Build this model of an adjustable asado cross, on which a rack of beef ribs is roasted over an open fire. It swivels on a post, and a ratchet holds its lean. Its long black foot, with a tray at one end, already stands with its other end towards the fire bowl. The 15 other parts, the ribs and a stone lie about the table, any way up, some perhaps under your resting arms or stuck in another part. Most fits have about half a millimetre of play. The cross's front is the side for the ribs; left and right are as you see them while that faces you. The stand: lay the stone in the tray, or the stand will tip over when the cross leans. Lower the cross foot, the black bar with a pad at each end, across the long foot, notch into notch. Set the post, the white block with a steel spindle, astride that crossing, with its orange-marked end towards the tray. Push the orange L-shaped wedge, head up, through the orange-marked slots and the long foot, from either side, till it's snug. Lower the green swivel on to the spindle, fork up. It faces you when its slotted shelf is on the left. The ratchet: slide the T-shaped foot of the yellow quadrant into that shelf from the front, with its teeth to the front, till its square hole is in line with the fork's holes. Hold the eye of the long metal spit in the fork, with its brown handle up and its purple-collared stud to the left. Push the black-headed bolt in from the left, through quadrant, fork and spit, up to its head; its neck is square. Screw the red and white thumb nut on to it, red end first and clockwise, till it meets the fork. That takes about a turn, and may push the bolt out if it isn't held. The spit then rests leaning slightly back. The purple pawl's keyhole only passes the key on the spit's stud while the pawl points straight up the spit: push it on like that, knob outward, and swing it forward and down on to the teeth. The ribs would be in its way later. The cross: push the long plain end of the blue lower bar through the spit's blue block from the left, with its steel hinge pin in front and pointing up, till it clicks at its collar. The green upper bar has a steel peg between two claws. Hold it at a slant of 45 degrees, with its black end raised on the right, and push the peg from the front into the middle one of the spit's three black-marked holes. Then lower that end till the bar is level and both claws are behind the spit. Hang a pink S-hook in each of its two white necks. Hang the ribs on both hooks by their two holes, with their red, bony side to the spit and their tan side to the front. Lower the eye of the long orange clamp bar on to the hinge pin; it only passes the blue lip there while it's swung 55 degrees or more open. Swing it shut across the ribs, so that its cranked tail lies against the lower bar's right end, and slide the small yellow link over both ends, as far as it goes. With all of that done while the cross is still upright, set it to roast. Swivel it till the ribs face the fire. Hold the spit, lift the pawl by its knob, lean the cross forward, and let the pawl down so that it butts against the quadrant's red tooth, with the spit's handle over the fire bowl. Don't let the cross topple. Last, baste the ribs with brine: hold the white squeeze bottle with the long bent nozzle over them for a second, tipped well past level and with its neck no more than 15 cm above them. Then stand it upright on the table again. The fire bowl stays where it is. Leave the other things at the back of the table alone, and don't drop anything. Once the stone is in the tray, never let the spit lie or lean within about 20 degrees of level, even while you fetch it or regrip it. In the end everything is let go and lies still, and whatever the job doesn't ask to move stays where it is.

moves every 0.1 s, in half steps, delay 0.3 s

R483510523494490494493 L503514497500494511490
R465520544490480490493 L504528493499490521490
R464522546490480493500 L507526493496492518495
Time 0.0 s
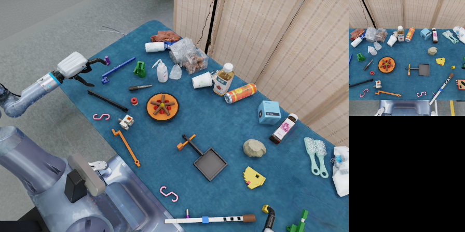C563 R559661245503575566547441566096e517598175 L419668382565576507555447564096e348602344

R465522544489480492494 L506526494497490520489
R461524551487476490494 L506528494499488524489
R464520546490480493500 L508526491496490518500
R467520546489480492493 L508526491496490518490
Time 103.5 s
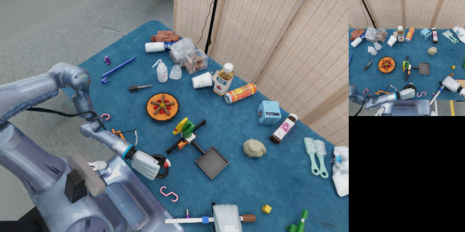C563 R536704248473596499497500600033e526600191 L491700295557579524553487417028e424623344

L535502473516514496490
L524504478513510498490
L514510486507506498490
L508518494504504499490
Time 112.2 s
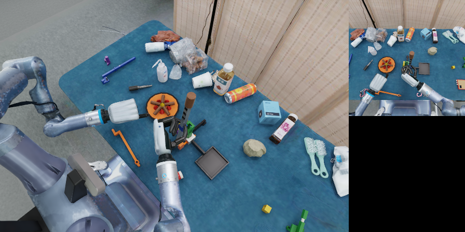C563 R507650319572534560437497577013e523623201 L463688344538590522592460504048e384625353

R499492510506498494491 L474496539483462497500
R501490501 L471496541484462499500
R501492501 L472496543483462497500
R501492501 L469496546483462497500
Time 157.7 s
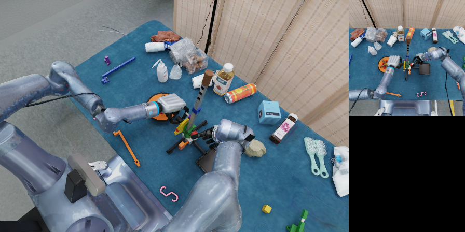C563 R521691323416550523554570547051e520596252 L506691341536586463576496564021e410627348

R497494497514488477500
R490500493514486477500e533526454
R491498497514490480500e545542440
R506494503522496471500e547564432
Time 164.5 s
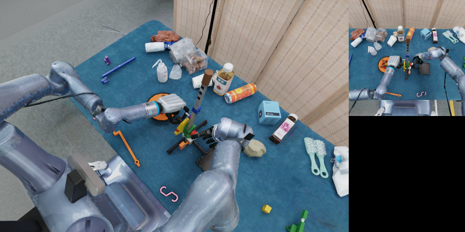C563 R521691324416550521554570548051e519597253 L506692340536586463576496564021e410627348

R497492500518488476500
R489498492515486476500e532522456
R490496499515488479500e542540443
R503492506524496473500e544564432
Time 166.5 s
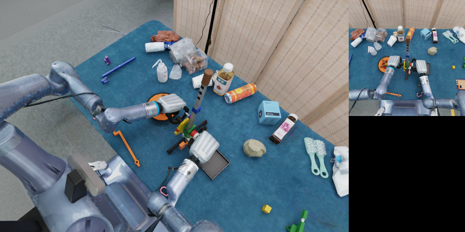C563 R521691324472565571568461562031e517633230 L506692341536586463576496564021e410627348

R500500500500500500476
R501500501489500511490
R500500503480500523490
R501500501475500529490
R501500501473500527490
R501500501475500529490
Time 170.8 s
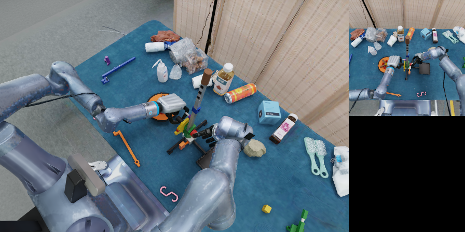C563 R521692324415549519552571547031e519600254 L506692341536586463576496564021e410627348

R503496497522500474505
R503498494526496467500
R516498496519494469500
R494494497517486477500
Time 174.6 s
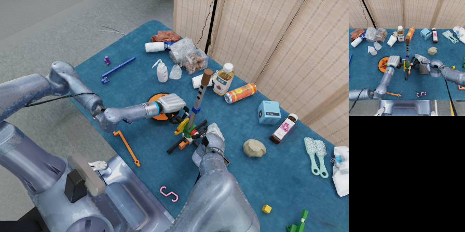C563 R521691325427562529564547561029e521587250 L506692341536586463576496564021e410627348

R497504497475510534490
R497504497474510536490
R497502497485508521490
R496504499494506506490
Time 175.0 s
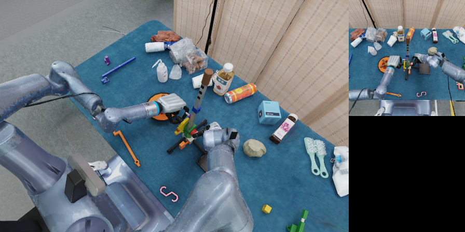C563 R521691325420557520557560556029e521592251 L506692341536586463576496564021e410627348

hold
hold
hold
hold
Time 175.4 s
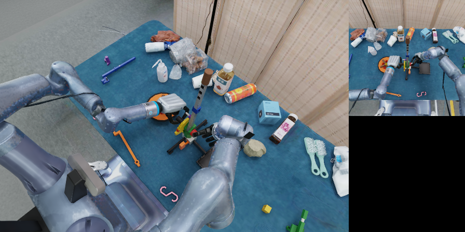C563 R521691325415549519552571547029e518601255 L506692341536586463576496564021e410627348

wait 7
R499502499500498500514
R499502499500498500514
R499502499499500501512
hold
hold
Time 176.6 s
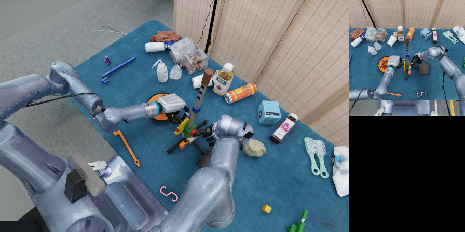C563 R521691325415549519552571548030e518601255 L506692341536586463576496564021e410627348

hold
R501496499501498499524
R504490499503496497524
R504492499513498487515
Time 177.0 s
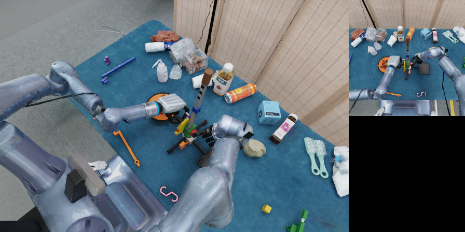C563 R521692325415549519551572547031e518601255 L506692341536586463576496564021e410627348

R504496499524500476505
R504498493527496470500
R520498497522496469500
R503494497517490477500
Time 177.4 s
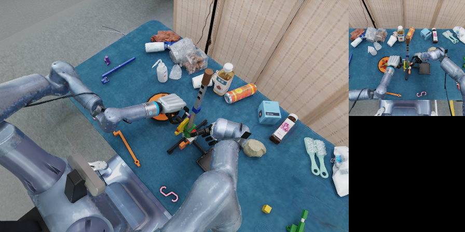C563 R520691325418552522555566551051e520596252 L506692341536586463576496564021e410627348

R491502489512486479500e524510467
R494500494513490481500e540536444
R506496500522496474500e549564427
R511494503526498467500
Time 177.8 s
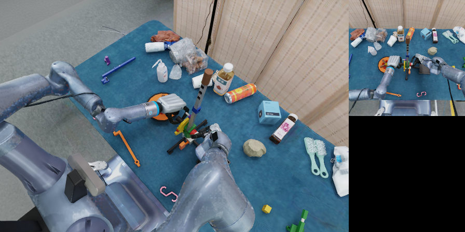C563 R521691325426560531564550558051e519585251 L506692341536586463576496564021e410627348

R506500497528500466500
R504500499529500467500
R504502496528500469500
R503502497527502470500
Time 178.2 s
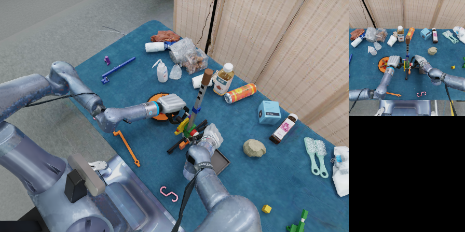C563 R520690325436567538569529566051e526596240 L506692341536586463576496564021e410627348

R503504497528502471500
R500504497528500471500
R501506496527502470500
R503504497527502470500
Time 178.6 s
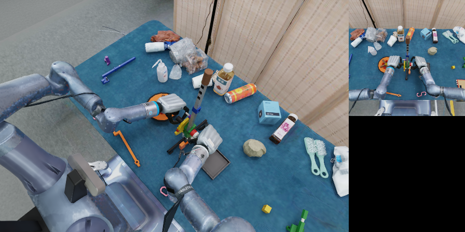C563 R520690325451570552572500569051e526613233 L506692341536586463576496564021e410627348

R501504496527502470500
R503504500518500479475
R504506504511500489475
R507502504506502494460
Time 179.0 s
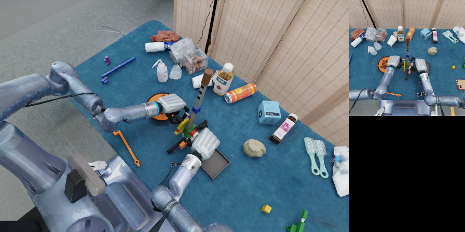C563 R520691324465567566570472566051e521628229 L506692341536586463576496564021e410627348

R504502499500502497472
R504502499499502499476
R504502499500502500476
R504502499500500500476
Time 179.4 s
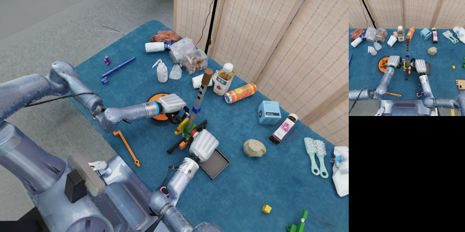C563 R521691325470564570567462564030e517633229 L506692341536586463576496564021e410627348

R504502499489500511490
R503502500478500520490
R503502500473502527490
R503502500473502527490
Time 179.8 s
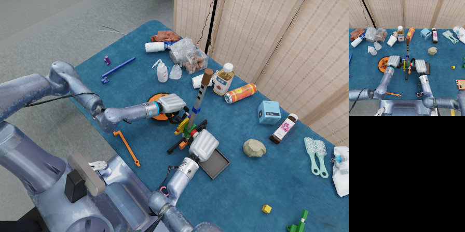C563 R521691325469565570568464564029e518632230 L506692341536586463576496564021e410627348

R504502499473500527490
R504502499475500529490
R504502499475500529490
R504502499473502527490
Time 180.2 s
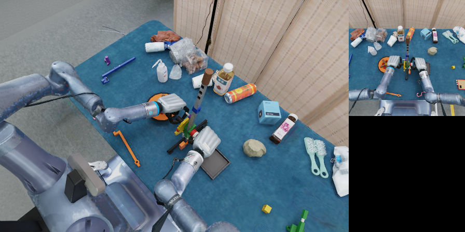C563 R521691325458570558572487568029e524621231 L506692341536586463576496564021e410627348

R503502500473502527490
R503502500473502527490
R503504497473502527490
R503504497473502527490
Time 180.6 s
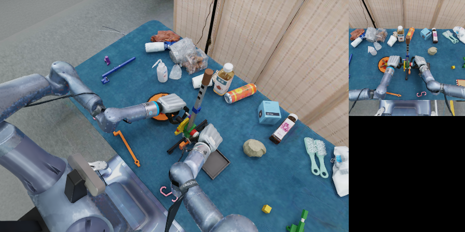C563 R521691325444569545572513568029e527607235 L506692341536586463576496564021e410627348

R503504497475502529490
R498512487475502526490
R503504497483504517490
R508504500483506514490
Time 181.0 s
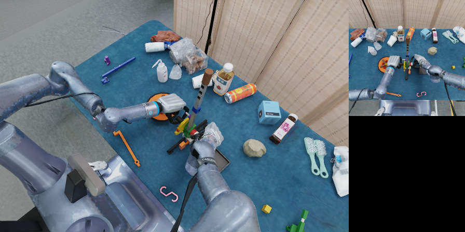C563 R521691326431565532566539564029e525592244 L506692341536586463576496564021e410627348

R503504500486506517490
R500504497481510526490e517564486
R501504496475510531490
R500506494472508531490
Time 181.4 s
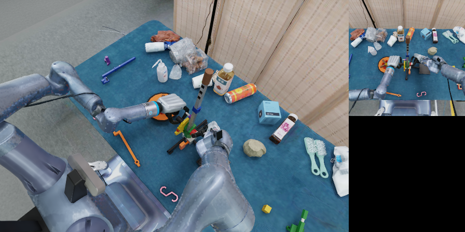C563 R521691326424561523560552561029e519588252 L506692341536586463576496564021e410627348

R500506494483508520490
R500506494493506507490
R500504494
R500504494
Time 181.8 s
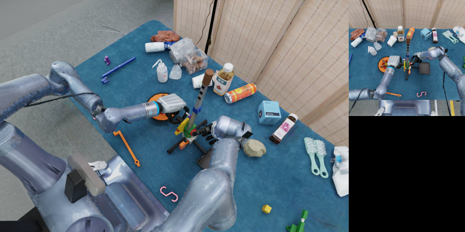C563 R521691326415550517551570550029e518600254 L506691341536586463576496564021e410627348

R501504493
R501504493
R501504493
R500504494
R501504496
R501504496
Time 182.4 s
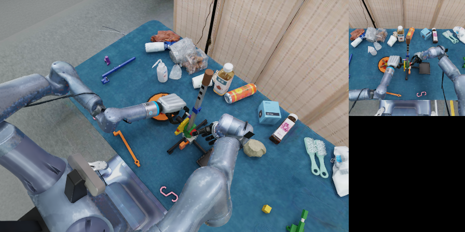C563 R521691326414549518551571549029e517601255 L506692341536586463576496564021e410627348

R500504494
R500504494
R503504494
R503504494499498499514 L499500499500502500514
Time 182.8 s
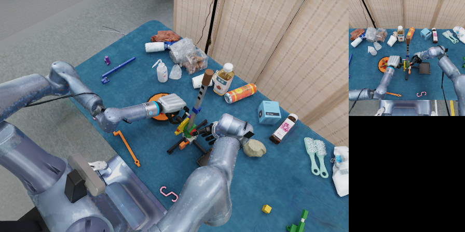C563 R521691326414548518551571548029e517602256 L506692341536586463576496564021e410627348

R501504496499498499513 L500500500500502500513
R501504496499500499512 L500500500500502500511
R501504496
hold
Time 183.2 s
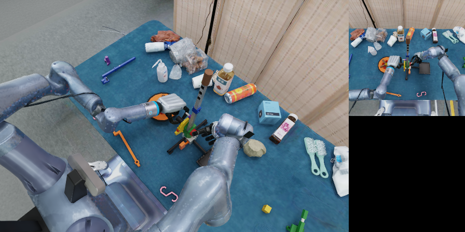C563 R521691326414549518551571548030e517601255 L506692340535586463577496564022e410627349

R500496503 L501496501
R504490501501500501522 L496490501501500499523
R508484500501500501522 L493484502501500499523
R534478494501498496516 L478468514501498499515
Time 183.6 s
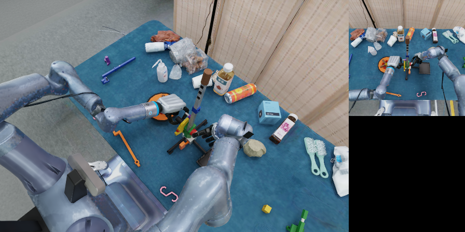C563 R521692325415549517551572548031e517601255 L505692340535586463577496564023e410627349

R556474491501496490507 L465452527503498497506
R547480495501500493505 L473464527
R530492498500496489509 L464480526506496494512
R524500498500490483509 L445486525508496489512
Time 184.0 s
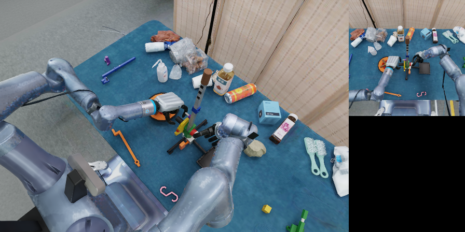C563 R525689324415551515551570549051e518601255 L502687341536586463577495563042e407626351

R533500501501486479506 L431488536513492487508
R524500501501490484500 L454490525508494491500
R521500501501492484509 L455490523508496491508
R527500498500490480509 L445486528510496487508
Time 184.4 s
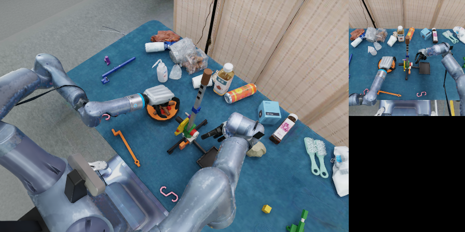C563 R533688323420559511556565552056e518599254 L493683347542585468575487565049e397624353

R534500500500488477506 L433490535511494489506
R524500501501490484500 L454492522508496491500
R521500501501490484509 L454490522510498493500
R528502500500488480509 L445486528510498490500e442482494
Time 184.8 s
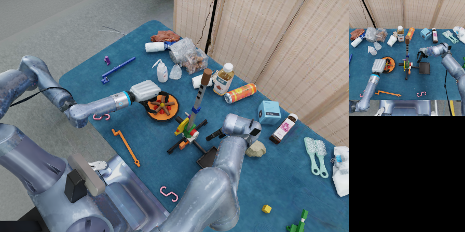C563 R538689322428569506560558555061e519597254 L483680352549584476571478567053e384626353

R534502500500486477507 L434488536513496490500
R521500501501492484500 L454492525508498494500
R521500501501492484509 L454492525508500494500
R528500500501488482509 L445488528510500493500
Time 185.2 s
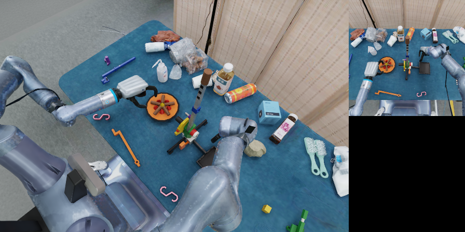C563 R544690321437578500562550560066e519595254 L472678357556581482568469567053e372624351

R531500500501486479506e503496494 L431490536514498494500
R520500500500490486500 L454494525510500496500
R521502498498490484509 L455494526511502497500
R527502498500488480509 L448490530511502494500
